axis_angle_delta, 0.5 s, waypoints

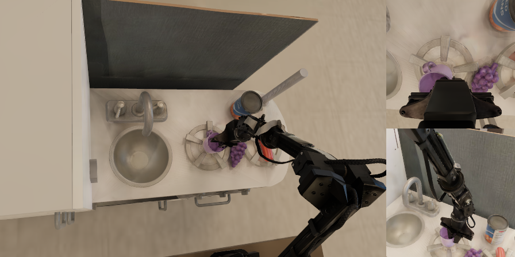R 298 -52 69, 1 8 -100, 2 -100 -8, 6. Camera 149 250 765, 25 -30 -92, -7 -96 29

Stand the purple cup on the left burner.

position: -0.2 -0.1 -1.3; rotation: 0.34 -0.31 -0.89 0.5; gripper: 0.0
